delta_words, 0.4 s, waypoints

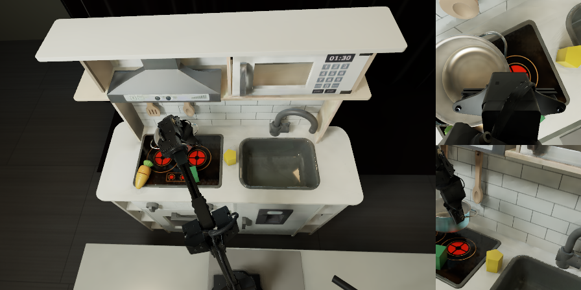R -128 648 392, 17 94 28, 88 -1 -48, 8. Camera 797, -6 86 50, 100 7 0

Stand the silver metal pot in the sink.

R left 2 up 17 near 5 tipaway 1 ccw 1 tipleft 1 close 8
